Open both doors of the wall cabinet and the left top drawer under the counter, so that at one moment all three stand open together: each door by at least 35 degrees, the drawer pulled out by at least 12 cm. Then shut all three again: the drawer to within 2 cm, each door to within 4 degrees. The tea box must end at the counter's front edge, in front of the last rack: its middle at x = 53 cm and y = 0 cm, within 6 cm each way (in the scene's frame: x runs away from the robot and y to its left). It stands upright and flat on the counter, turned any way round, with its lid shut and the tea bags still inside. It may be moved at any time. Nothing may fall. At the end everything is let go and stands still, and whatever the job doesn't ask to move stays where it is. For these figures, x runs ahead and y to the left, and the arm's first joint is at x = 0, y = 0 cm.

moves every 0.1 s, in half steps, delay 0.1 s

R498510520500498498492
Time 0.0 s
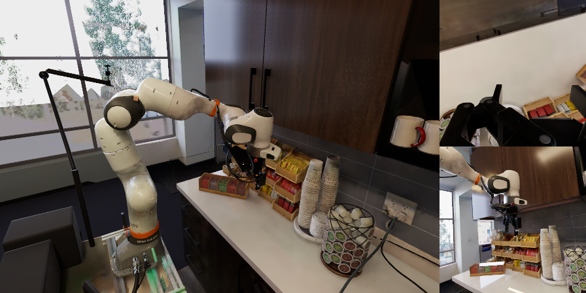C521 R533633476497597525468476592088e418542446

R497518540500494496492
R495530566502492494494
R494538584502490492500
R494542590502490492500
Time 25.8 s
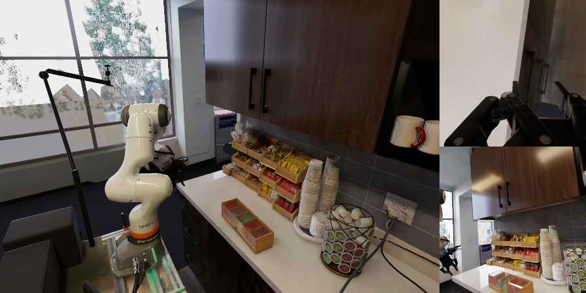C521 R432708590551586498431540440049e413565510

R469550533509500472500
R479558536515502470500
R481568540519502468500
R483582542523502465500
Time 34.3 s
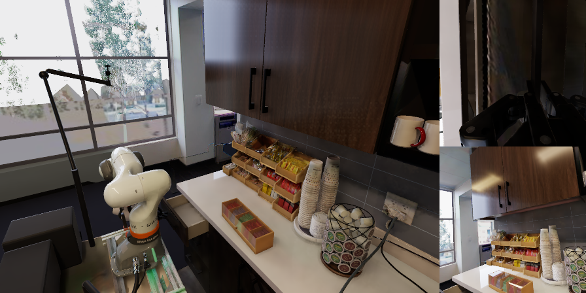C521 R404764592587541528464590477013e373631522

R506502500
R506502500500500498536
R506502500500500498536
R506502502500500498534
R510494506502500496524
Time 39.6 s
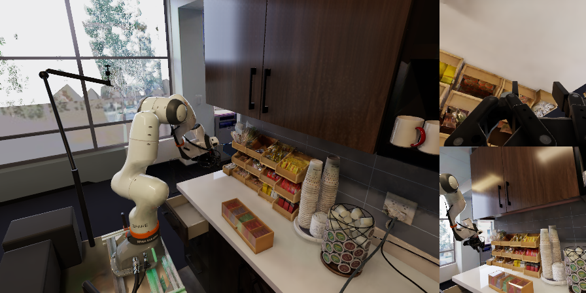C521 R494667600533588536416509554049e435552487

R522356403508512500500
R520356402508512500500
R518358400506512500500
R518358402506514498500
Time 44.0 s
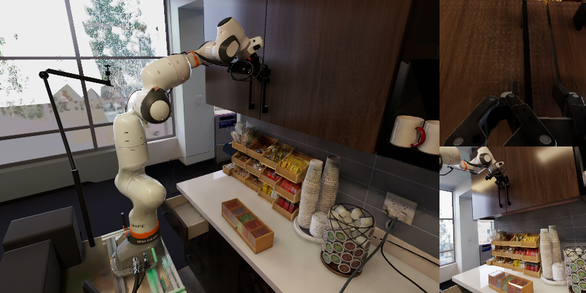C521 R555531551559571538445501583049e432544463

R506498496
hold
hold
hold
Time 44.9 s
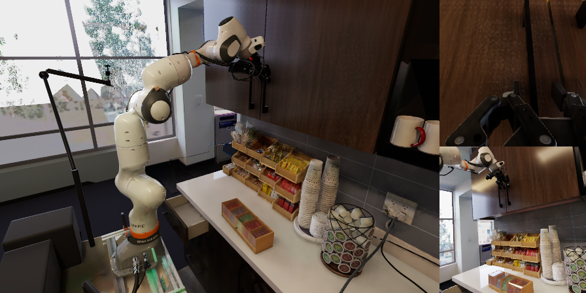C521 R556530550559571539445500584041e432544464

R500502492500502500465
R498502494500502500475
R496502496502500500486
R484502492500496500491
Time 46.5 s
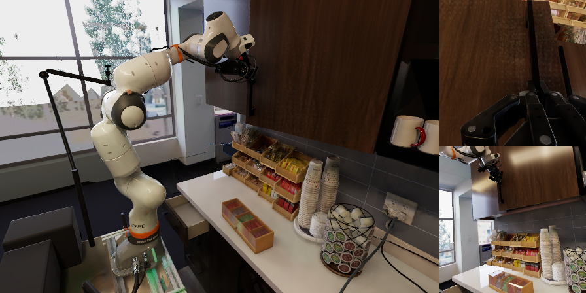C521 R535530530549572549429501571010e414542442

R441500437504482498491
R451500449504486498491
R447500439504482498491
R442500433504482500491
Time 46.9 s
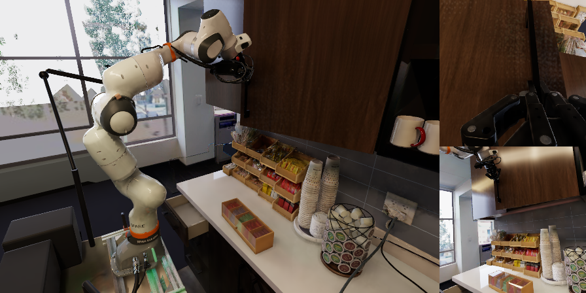C521 R529530524546572552425501566010e410544435

R455500447504484500491
R451500439504482500491
R448500433506482498491
R461500449506486498491
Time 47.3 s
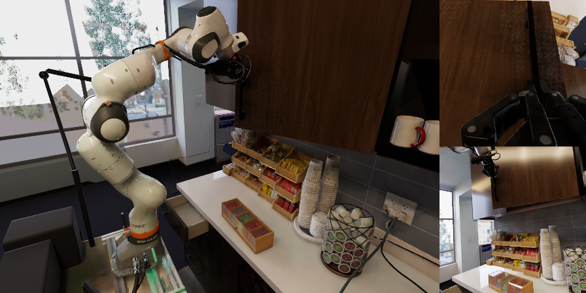C521 R522530514541572555419501559010e405546428

R457500441506484498491
R454500433504482498491
R465500449504484500491
R461500439504482500491
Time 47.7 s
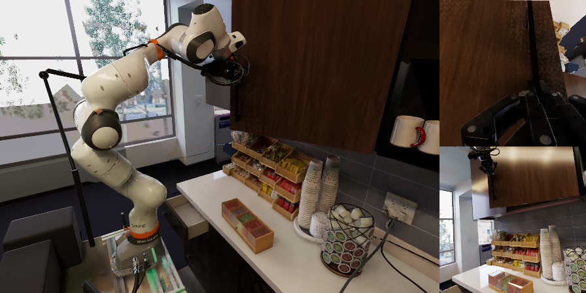C521 R517530506538572558416501554010e402549422

R458500433506482500491e479526456
R469500451506486500491e483520466
R467500441506484500491
R465500435504482500491
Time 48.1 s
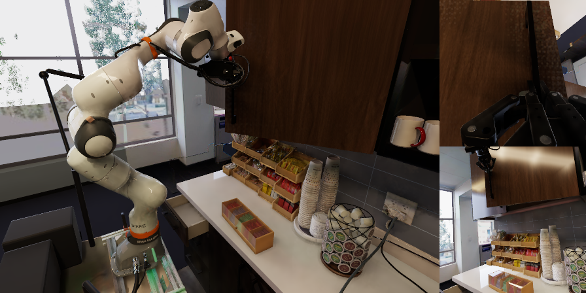C521 R512530497533572561412500547010e400552417

R473500451504486500491
R473500445504484500491
R475500449504484500491
R477500453502484500491
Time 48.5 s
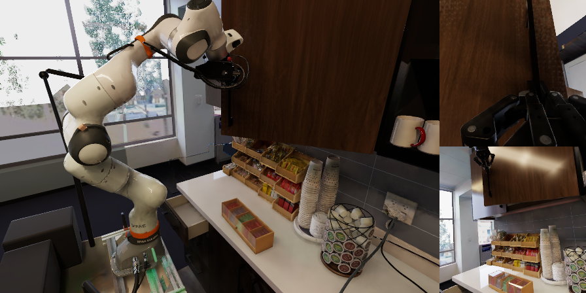C521 R508530487529571564409500541010e398554413

R479500458502486500491
R481500464502488502491
R483500472502488502491
R486500478502490502491
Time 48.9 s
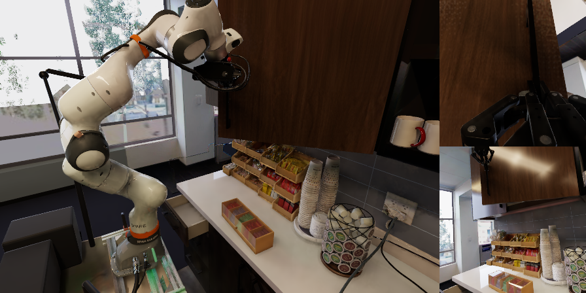C521 R505530480526571566407501536010e398556410

R490500486502492502491
R490500490502492502491
R490500490502492502491
R490500488502492502491
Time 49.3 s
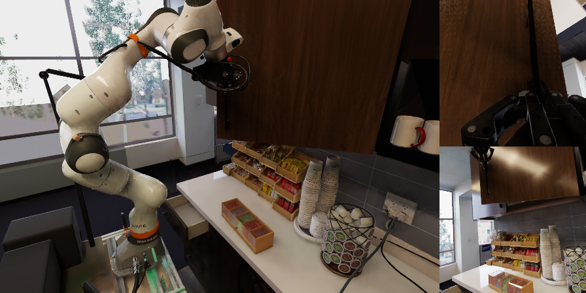C521 R504530477524571566406501533010e398557408

R488500488502492502491
R490500492502492502491
R490500498502494502491
R492500502
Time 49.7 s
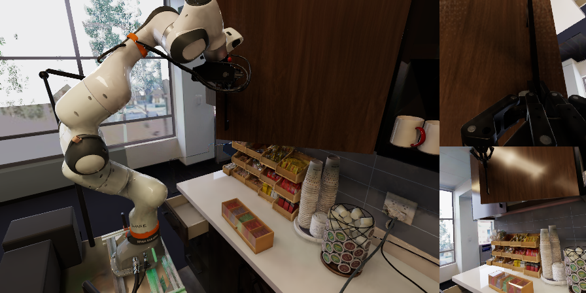C521 R504530475523571567405501532010e398558408

R492500504
R492500504
R492500504
R492500504
R494500504
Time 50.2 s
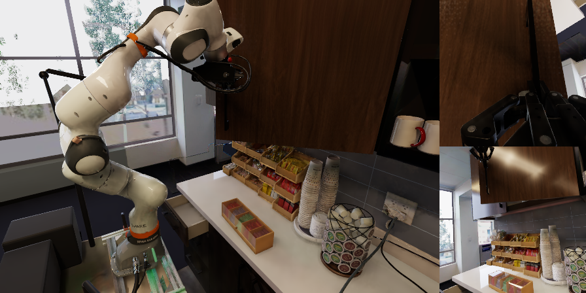C521 R504530474522571567405500531010e399558407

R494500504
R494500504
R494500504498500500539
R494500502498500500539
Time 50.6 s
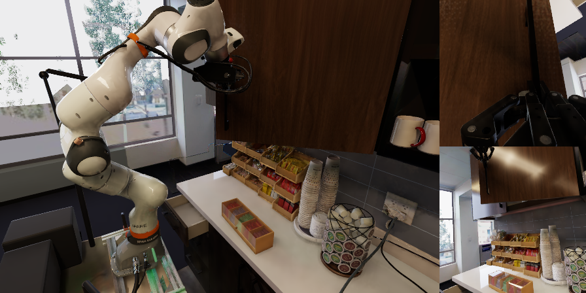C521 R504530475521570568405500530011e400558406

R494500502498500500537
R504498500500504500527
R510500498500506500518
R510500498500506500508
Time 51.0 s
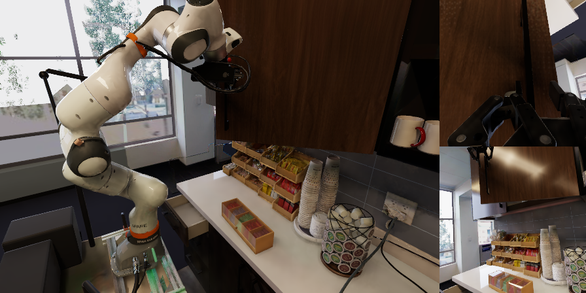C521 R502530475520571568404500528045e400558406

R510500498
R510500498
R510500498
R510500498
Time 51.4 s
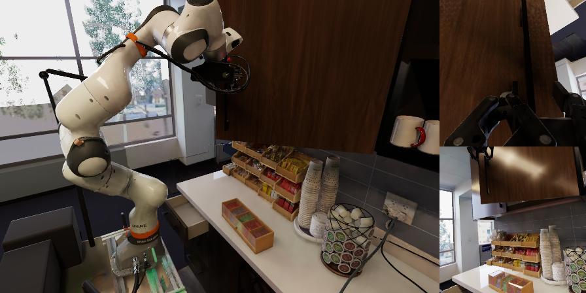C521 R502530475520570568404499529049e400558406

R508502500
R506502502
R504504502
R496494482
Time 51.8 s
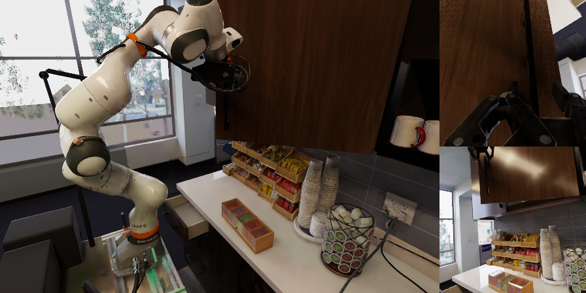C521 R503530475521570568405499530049e399558407

R487484460
R461474449500502500500
R435470443498504500500
R423472450
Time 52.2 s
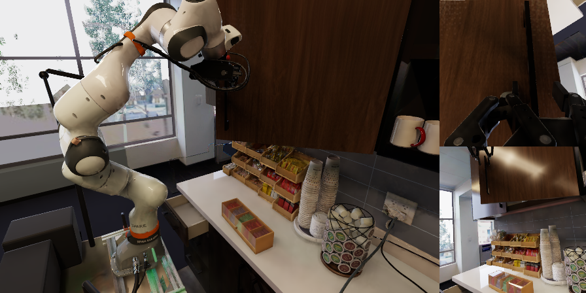C521 R501527471523570567405500532049e397559407

R409478476498506500500
R402488498498510502500
R398496516498512502500
R418508516498508502500
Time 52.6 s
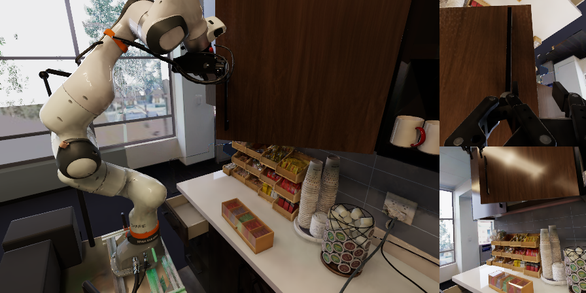C521 R489522469527570566407501537049e391561407

R418512522500510502500
R417514526502510502500
R409510534502512502500
R425508530504510502500
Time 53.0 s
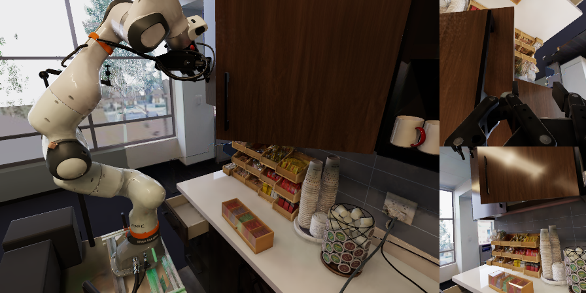C521 R478522474531572563410501543049e383563408

R437506545504512500500
R451506561506514500500
R456506579504518502500
R465508561504514502500
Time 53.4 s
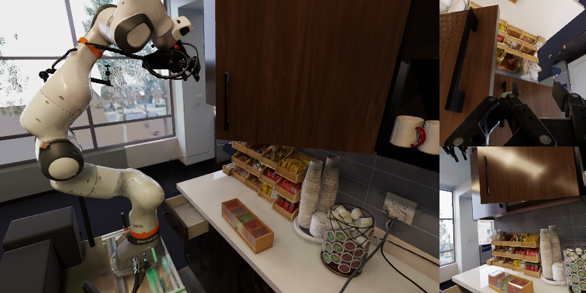C521 R471522480535571561413501549049e378565410

R485506562504514502500
R503504566504514500500
R516504578504514500500
R515504566504510502500
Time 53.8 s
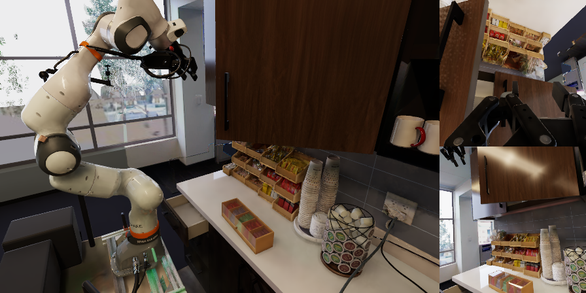C521 R470522492541571557418501557049e374564415

R522502568504510502500
R528500569504512502500
R532498577504514502500
R523498563502510500500
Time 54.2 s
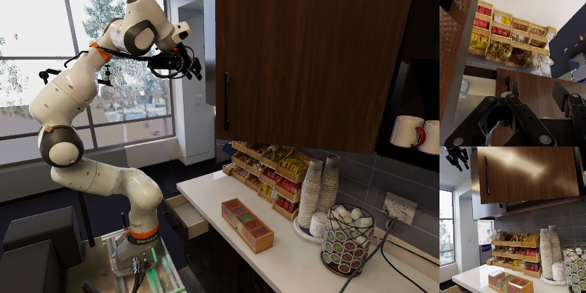C521 R474523503544571555422501562049e375561420

R527498565502510500500
R530496569502512500500
R532494577502514500500
R523494561502512500500
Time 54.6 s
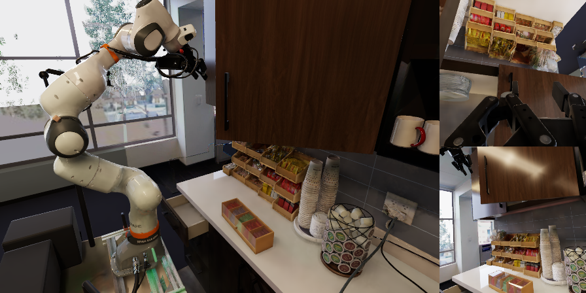C521 R479524513547571553425501566049e377558425

R527492563502512500500
R531488565502512500500
R538484573502512500500
R529484559500510500500
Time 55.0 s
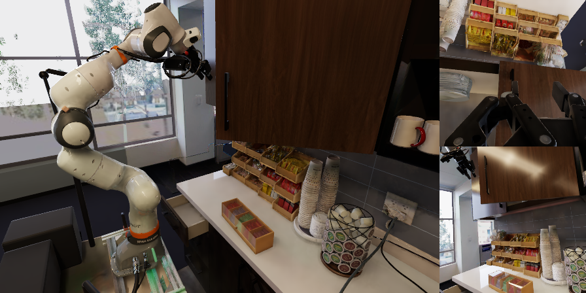C521 R484525523550571550429500571049e379554431

R537486559500510500500
R543484559500512498500
R551484565500514498500
R539484553500512498500
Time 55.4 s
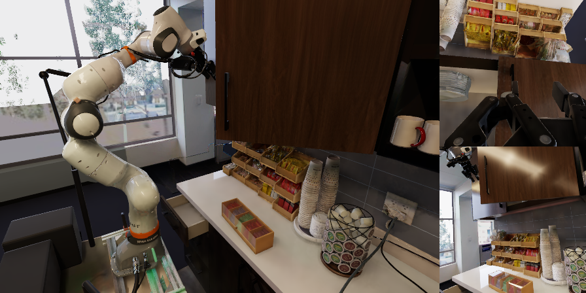C521 R492525534552571547434499575049e384550438

R545486553498510498500
R551486553498510496500
R559486559500510496500
R545486549500508496500
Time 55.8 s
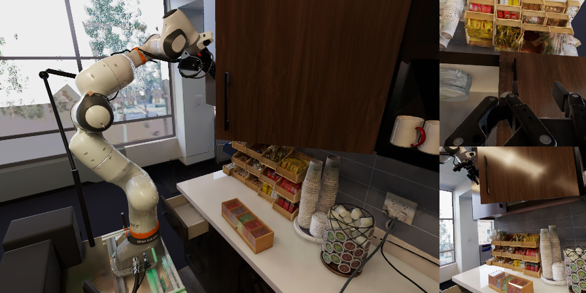C521 R500526543554571545437499578049e391546444

R551486549500508498500
R555486547498508498500
R565484553498508496500
R551484543500506496500
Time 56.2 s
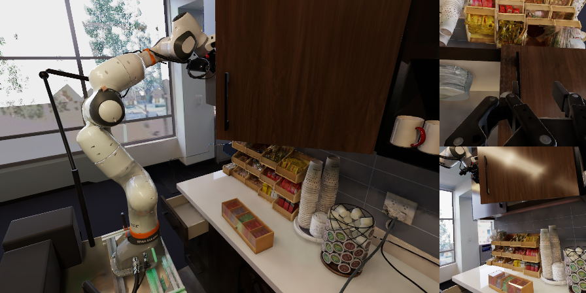C521 R509528549556571542440499580049e398544450

R555486547
R559486547500506498500
R567486551500506496500
R553484545500504496500
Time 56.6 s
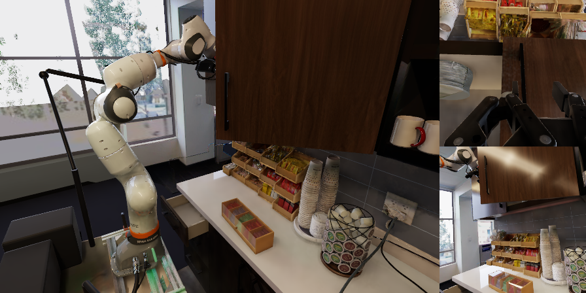C521 R518529555557571541442499582049e405542455

R555484549500504496500
R557484549
R559482551500504496500
R541480541
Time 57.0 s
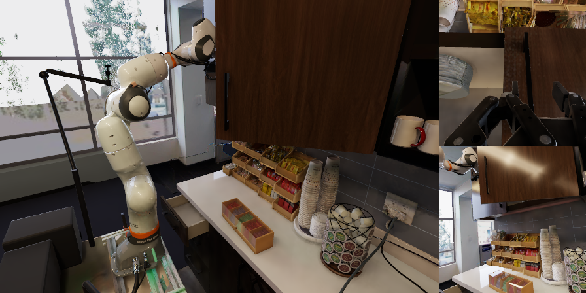C521 R528531561558571539444499583049e415542460

R537482539
R529480535
R525478531
R521480530
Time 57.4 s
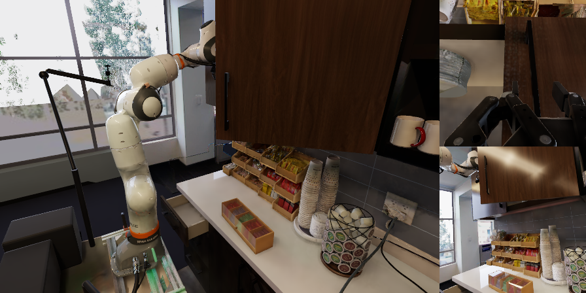C521 R536532566558571539446499584049e423543464

R511478524
R506480522
R502480520
R500480520
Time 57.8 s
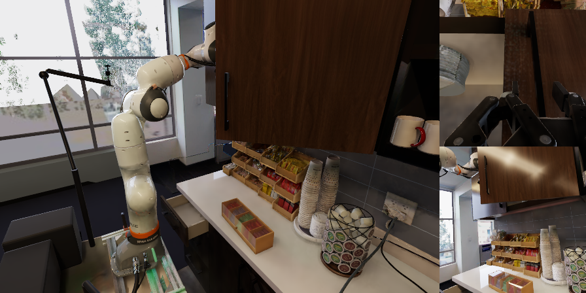C521 R540533568558571539446499584049e428543466

R500480520
R500482520
R498482520
R494482516
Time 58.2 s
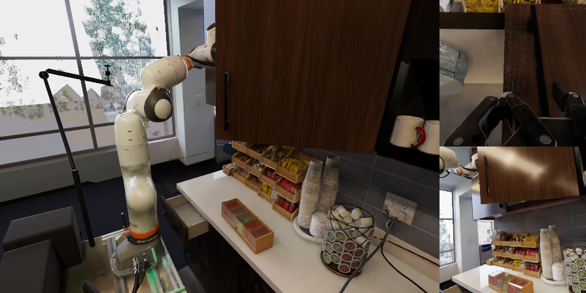C521 R543533569559571539446499584049e430544468

R488480514
R482480510
R480480510
R478480508
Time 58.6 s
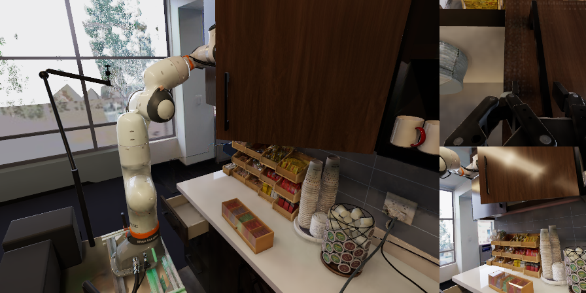C521 R544533570559571539446499584049e432545468

R478482508
R480486506
R486492502
R494496500
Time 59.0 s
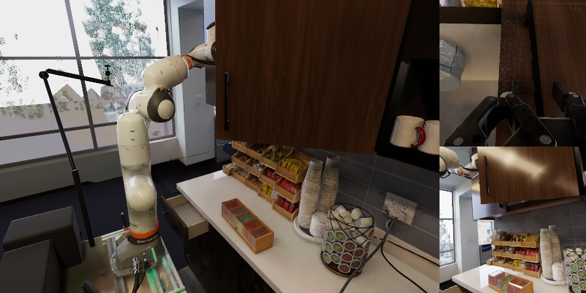C521 R542530572559570539445500584049e432545469

hold
hold
hold
hold
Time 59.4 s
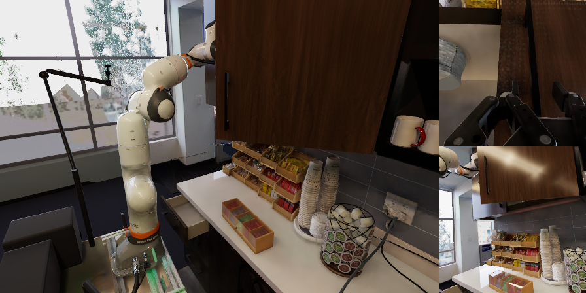C521 R542530571559571539445500584049e432545469

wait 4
R500500500500502500460
R500500500500502500460
R498500500500500500460
R498500500500500502466
